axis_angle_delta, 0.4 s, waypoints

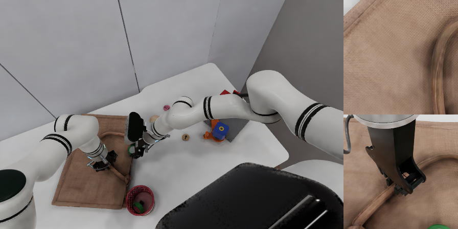R 411 73 50, 23 49 -84, 90 -43 0, 41. L 401 180 35, 1 2 -100, 27 -96 -1, 12. Camera 103 65 776, 45 -23 -86, -46 -89 0

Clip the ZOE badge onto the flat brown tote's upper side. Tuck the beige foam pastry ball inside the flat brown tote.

right position: 0.3 0.5 0.5; rotation: 0.76 -0.53 0.38 0.5; gripper: 3.0
left position: -1.5 -2.5 -0.1; rotation: -0.64 0.27 -0.72 1.3; gripper: 0.0
